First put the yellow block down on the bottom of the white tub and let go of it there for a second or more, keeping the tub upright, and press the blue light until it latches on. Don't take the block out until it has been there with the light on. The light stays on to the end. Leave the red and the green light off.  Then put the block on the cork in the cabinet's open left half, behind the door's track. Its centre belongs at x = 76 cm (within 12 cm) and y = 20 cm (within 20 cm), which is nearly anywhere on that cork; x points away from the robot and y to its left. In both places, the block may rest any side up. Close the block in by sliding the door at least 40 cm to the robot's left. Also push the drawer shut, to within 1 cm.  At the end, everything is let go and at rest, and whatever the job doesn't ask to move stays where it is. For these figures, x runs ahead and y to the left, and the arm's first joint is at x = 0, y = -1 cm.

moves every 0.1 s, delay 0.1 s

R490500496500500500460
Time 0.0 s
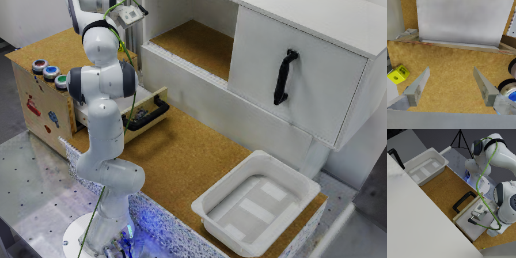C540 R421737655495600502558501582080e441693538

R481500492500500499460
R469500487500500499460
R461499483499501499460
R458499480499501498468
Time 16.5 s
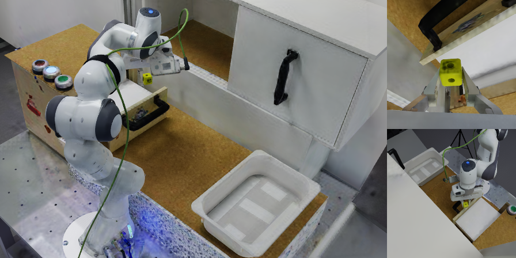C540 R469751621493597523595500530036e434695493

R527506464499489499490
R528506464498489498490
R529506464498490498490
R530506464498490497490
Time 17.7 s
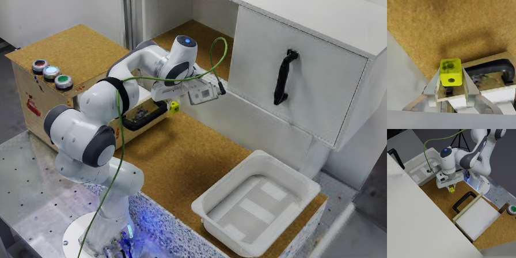C540 R497762590488597519586501551036e433699481

R533503463498490497490
R533502463498491498490
R534502463498491498490
R534502463498490498490
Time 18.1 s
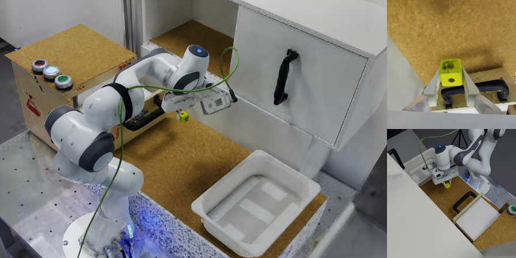C540 R506765579487598518582501557036e433700479

R535501463498490497490
R536501463497490497490
R537501463497489497490
R538501464497489498490
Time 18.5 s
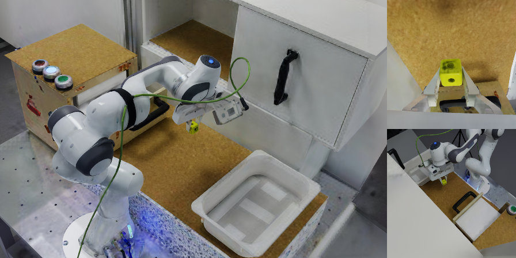C540 R515769569487598517577499563036e434701478

R540500464497490498490
R543500464496491498490
R544499465495491498490
R546499465495493498490
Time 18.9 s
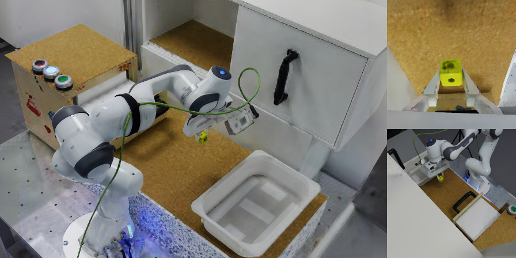C540 R524772559486598516572499570036e436700478

R547499465496495498490
R548498464496496499490
R549499464496497498490
R551499464496497498490
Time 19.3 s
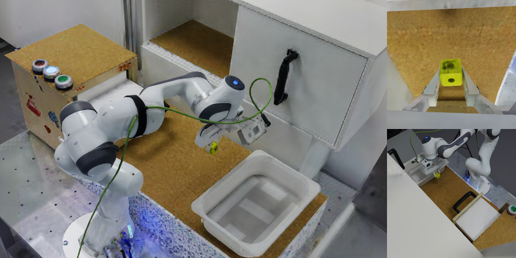C540 R533776549485598516569499572035e439699480

R551499465496498497490
R553499466496498497490
R554499466495497497490
R554499467495497497490
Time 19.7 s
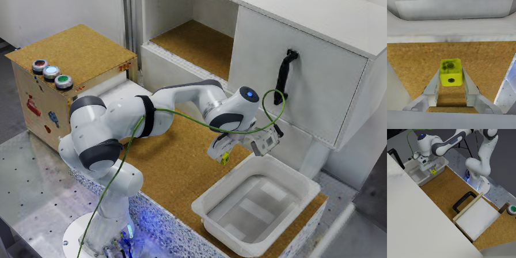C540 R544779539485598515569499573035e443697485

R554500470496497497490
R554501473497497498490
R554502475497497498490
R552508476496496498490
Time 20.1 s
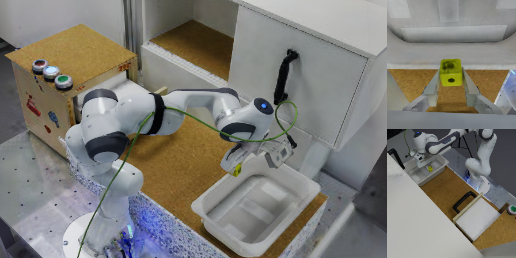C540 R554783529485598515568499573035e450695492

R551513478496496497490
R548517480495496497490
R543523483495497497490
R539528486494497497490
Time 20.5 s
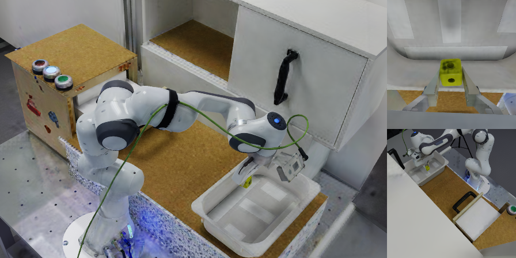C540 R563791523484597517567498574035e458693503

R536530489494497497490
R531520493494497497490
R527518495494496497490
R524516497495496497490
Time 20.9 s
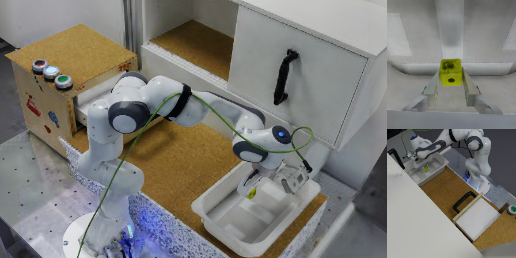C540 R567801520485598515568499574035e465694516

R522514498496497497490
R520511499497497497490
R518510501497497497490
R517509503498496497490
